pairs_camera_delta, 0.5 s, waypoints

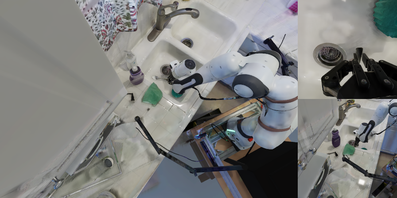R 162 -163 1194, -24 13 96, -29 94 -19, 20. Camera 977, 1 -19 -98

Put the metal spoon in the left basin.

position x=-7 y=-12 z=+15 rotation rx=+0.4 ry=-0.9 rz=+0.0 grip=+28
